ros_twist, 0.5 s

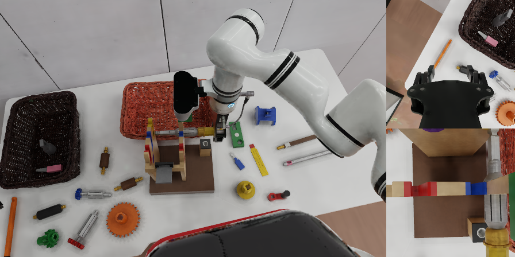R 395 -85 179, 2 2 -100, 99 -16 1, 35. L 302 484 169, 35 11 -93, 48 -88 7, 59. Camera 112 38 792, 44 -10 -89, -21 -98 0

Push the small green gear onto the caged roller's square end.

right_twist: {linear: {x: 0.006, y: 0.037, z: -0.001}, angular: {x: 0.00, y: 0.00, z: 0.00}}
right_gripper: {position: 0.000}
left_twist: {linear: {x: 0.000, y: 0.000, z: 0.000}, angular: {x: 0.00, y: 0.00, z: 0.00}}
left_gripper: {position: 0.059}
